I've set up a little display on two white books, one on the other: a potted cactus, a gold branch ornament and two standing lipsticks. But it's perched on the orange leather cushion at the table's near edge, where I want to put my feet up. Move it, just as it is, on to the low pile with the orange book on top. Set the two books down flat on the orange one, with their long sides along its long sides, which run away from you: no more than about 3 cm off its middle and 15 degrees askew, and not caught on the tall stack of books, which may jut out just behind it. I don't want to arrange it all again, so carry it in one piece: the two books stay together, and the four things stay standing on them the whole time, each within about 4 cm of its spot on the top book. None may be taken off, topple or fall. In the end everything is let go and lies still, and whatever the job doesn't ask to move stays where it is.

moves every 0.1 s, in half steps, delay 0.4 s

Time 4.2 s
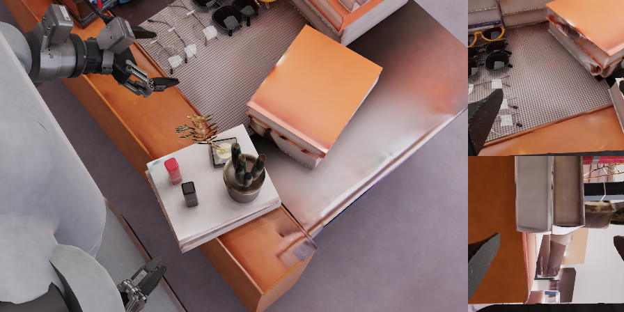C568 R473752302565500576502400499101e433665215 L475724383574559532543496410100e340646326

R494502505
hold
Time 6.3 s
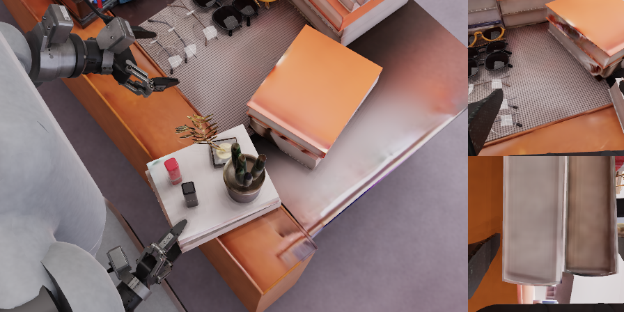C568 R484754317565500576500400500092e442671220 L475724383574559532543496410100e340646326

R499500501500498500460
R499494501
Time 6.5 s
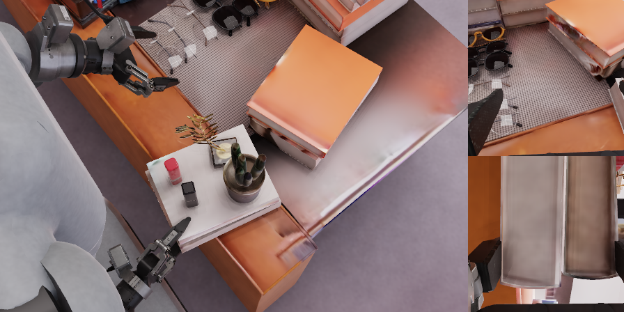C568 R484754317565500576500400500080e443671219 L475724383574559532543496410100e340646326

R497488500
R496476498
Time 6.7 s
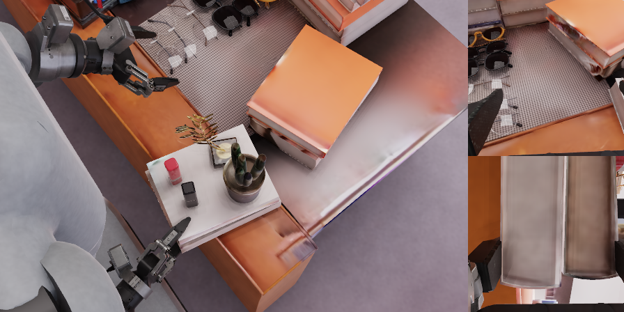C568 R484754317564500576500400500080e443671219 L475724383574559532543496410100e340646326

R493466498
R493464498
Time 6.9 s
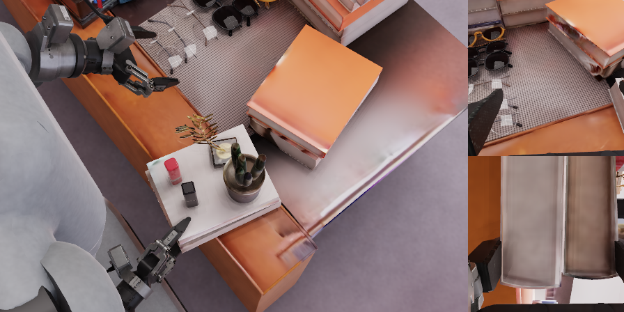C568 R484754317564500577500400500080e444671219 L475724383574559532543496410100e340646326

R496464504
R500468508507500496490
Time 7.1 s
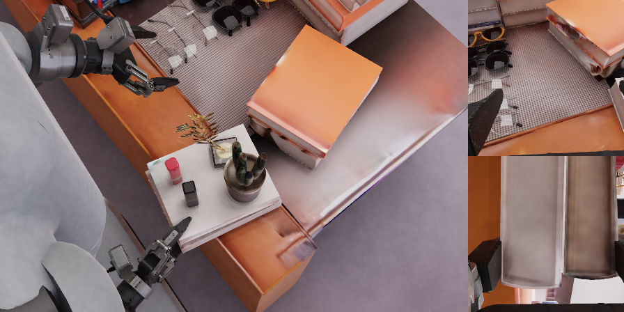C568 R484753317564501577500400502080e443670217 L475724383574559532543496410100e340646326

R500470511507500496490
R500470511507500496490
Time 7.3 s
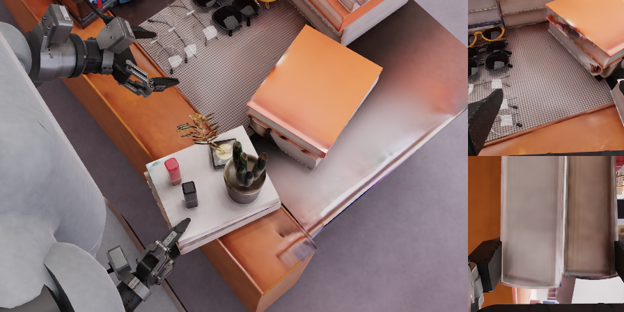C568 R484752316564503577501400503080e443669215 L475724383574559532543496410100e340646326

R501470513507500496490
R502472511509500495490
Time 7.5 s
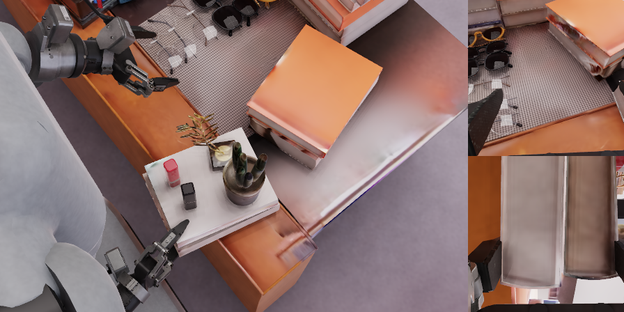C568 R483752315564504577502400504080e443668213 L475724383574559532543496410100e340646326

R502472511509500495490
R502474511507500496490
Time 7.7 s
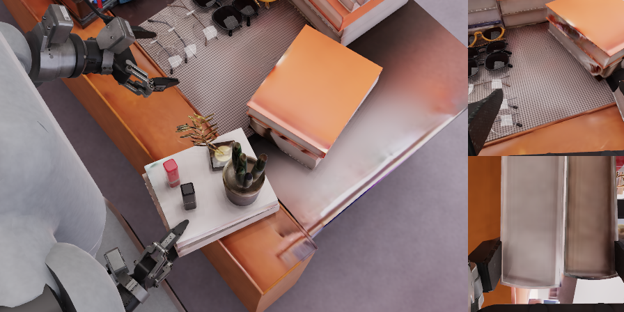C568 R483752315564504576502400504080e443667213 L475724383574559532543496410100e340646326

R502480511506500497490
R503484509
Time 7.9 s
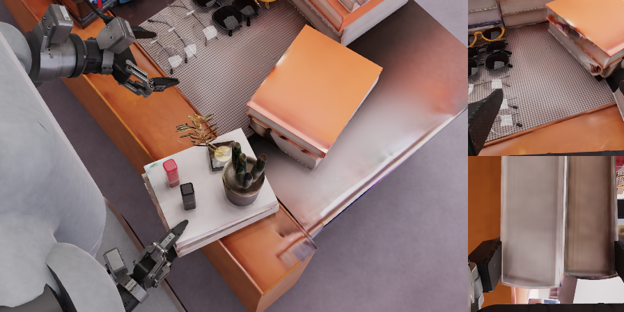C568 R483752315564504576502400504080e443667213 L475724383574559532543496410100e340646326

R500490506
R500494503
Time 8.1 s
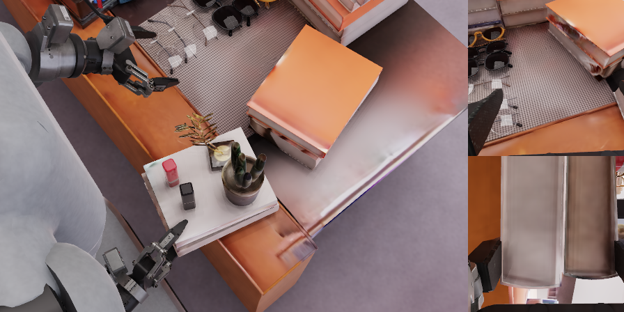C568 R483750315564503576501400503080e443667213 L475724383574559532543496410100e340646326

R500496503
hold
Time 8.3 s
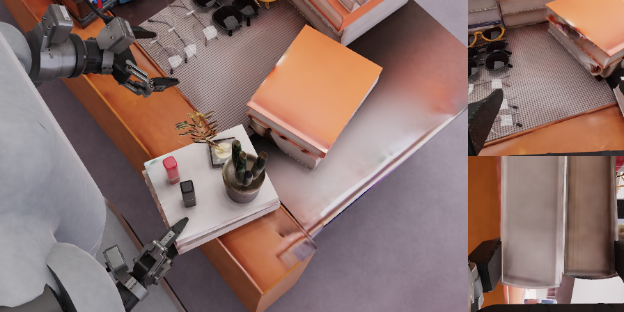C568 R483749316565501576500400501080e443667213 L475724383574559532543496410100e340646326

hold
hold
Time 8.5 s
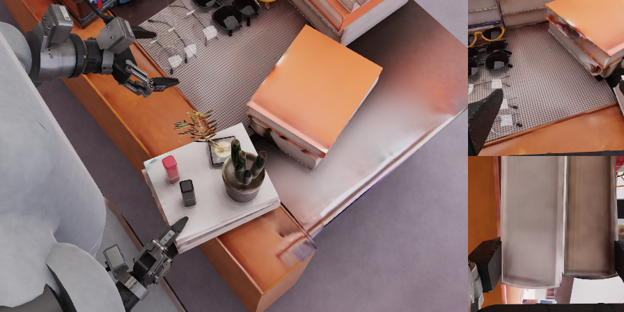C568 R483749316564501576500400501080e443667213 L475724383574559532543496410100e340646326

hold
R500494500
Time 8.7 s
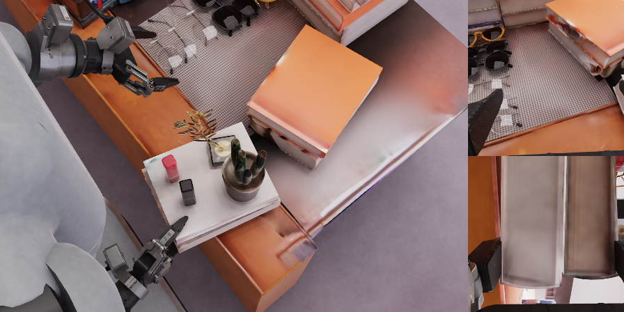C568 R483748317565501576500400501080e443667213 L475724383574559532543496410100e340646326

R500486500
R499470499
R497462494
R496448493
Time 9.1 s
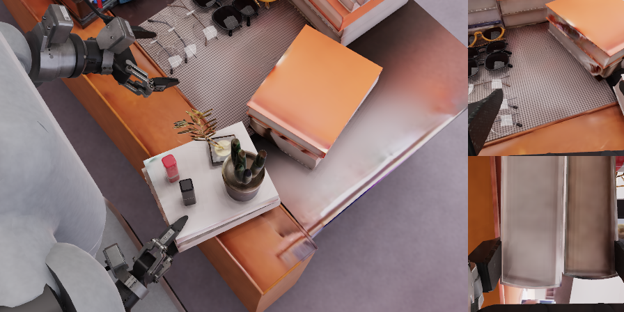C568 R483748317565500576500400500080e443667213 L475724383574559532543496410100e340646326

R496438496
R500432500
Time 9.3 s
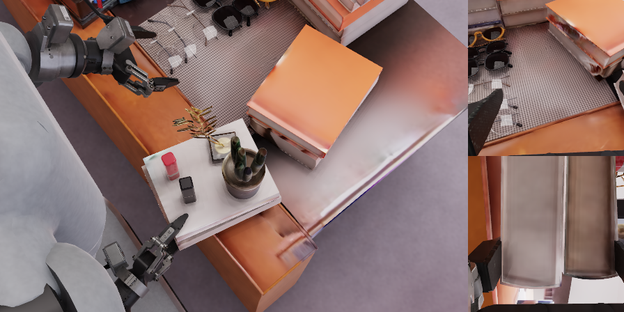C568 R484745317564500576500400500080e443666211 L475724383574559532543496410100e340646326

R504432502500496500490
R529450517500490500490
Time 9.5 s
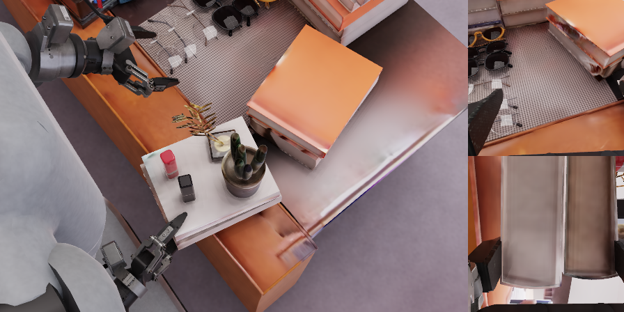C568 R483742316564500576500400500080e443664208 L475724383574559532543496410100e340646326

R550466530500484500490e535488473
R565484541499484501490e543502487
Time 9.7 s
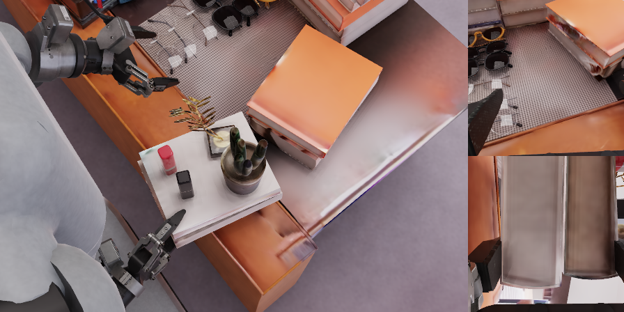C568 R483734316564500577500400501080e443660202 L475724383574559532543496410100e340646326

R572490539499484499490
R554496526500490497490
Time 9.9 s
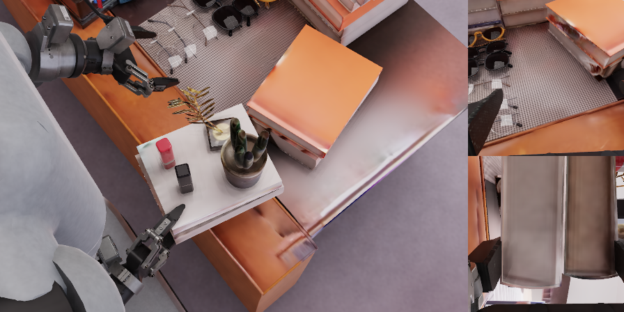C568 R484728317562500579500400500080e445658199 L475724383574559532543496410100e340646326

R553498525500490497490
R555500533499486501490
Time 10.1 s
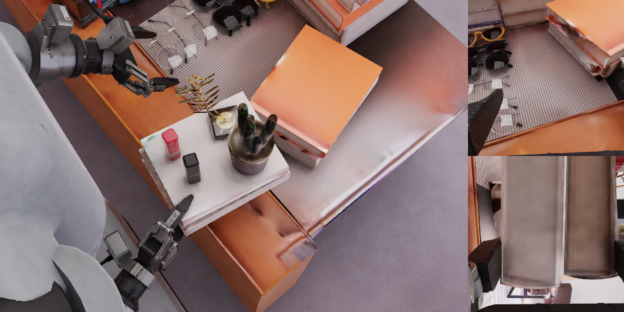C568 R490727321556501583501400500080e450657197 L475724383574559532543496410100e340646326

R551502526497490500490
R558494528501490499490
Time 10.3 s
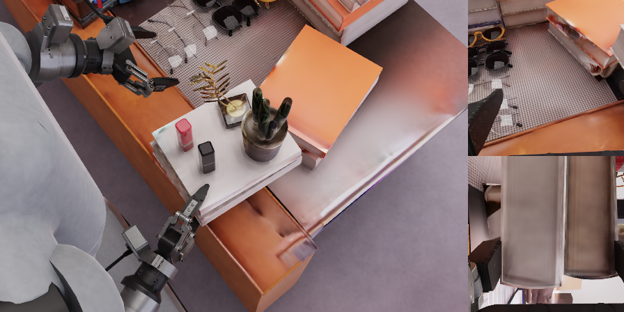C568 R496726325552500585499400500080e454658197 L475724383574559532543496410100e340646326

R562496535501486501490
R556500525499490499490
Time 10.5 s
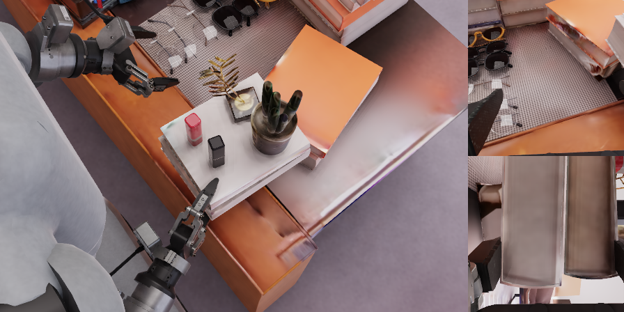C568 R499727328547501588500400501080e459659197 L475724383574559532543496410100e340646326

R561504522497492497490
R564506531497486500490
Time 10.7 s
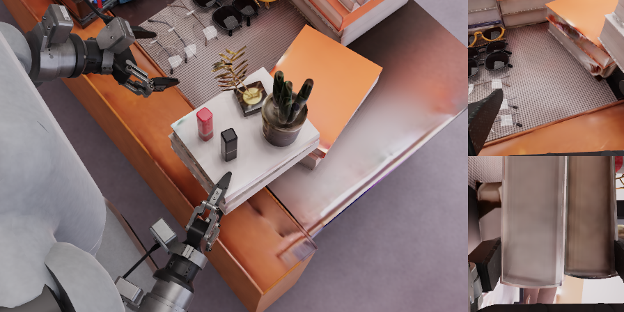C568 R503726330544500590500400500080e464660198 L475724383574559532543496410100e340646326

R557504523497490500490
R566498524499492499490
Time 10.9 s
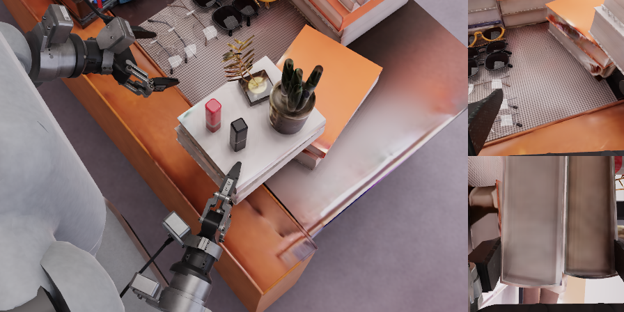C568 R508725334539499592499400500080e468661199 L475724383574559532543496410100e340646326

R567502531500488500490
R560502523499492499490
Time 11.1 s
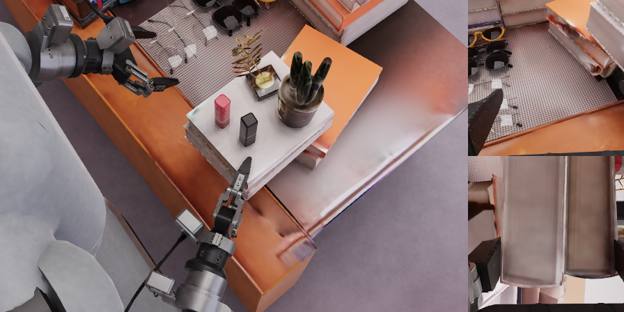C568 R511726337533500594500400500081e472662200 L475724383574559532543496410100e340646326

R567498522499494499490
R563502526499490501490
